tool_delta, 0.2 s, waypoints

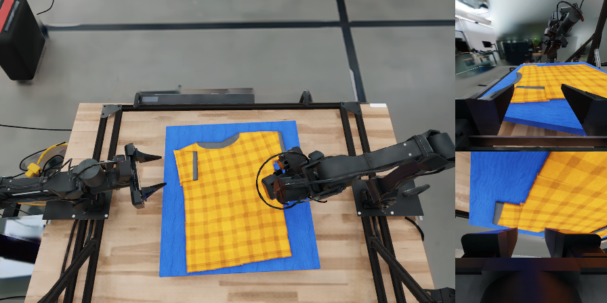R 155 835 353, -32 75 58, -88 0 -48, 36. L -205 847 352, 96 10 25, 24 8 -97, 80. Camera 1019, -1 90 44, 100 1 0

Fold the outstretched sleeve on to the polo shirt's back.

R499441581534486530501 L500500500500500500500
